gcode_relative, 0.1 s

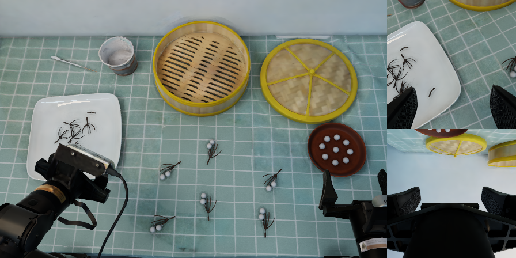R 180 -295 167, 96 -1 -27, 0 100 -3, 99. L 201 230 177, 66 -17 -73, -39 -91 -14, 65. Camera -1 0 855, 38 3 -92, 1 -100 -3

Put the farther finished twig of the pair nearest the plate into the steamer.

T2 G91 G1 X9.8 Y-15.7 Z-5.7 A1.9 B4.1 C-2.6 S47.5
